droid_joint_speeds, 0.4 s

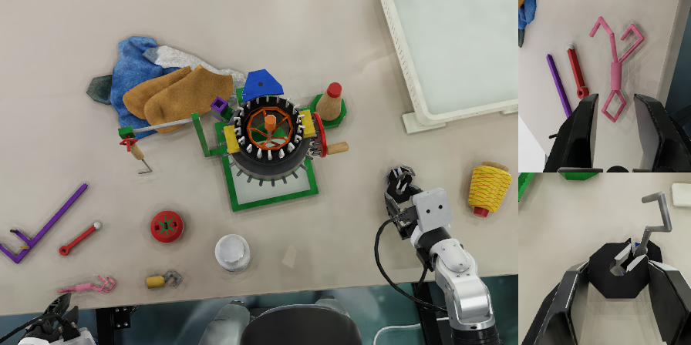R joints 7 -42 -14 -30 40 46 11, 283 -209 45, 82 27 -51, 31 -95 -1, 40. L joints -29 115 -111 7 7 -45 54, 118 343 47, 72 -22 -65, -69 -16 -71, 26. Camera 90 39 927, 26 -1 -96, -4 -100 0

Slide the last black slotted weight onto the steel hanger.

[-0.05, -0.02, 0.00, 0.04, 0.01, 0.01, 0.01, 1.00, 0.00, 0.00, 0.00, 0.00, 0.00, 0.00, 0.00, 0.67]
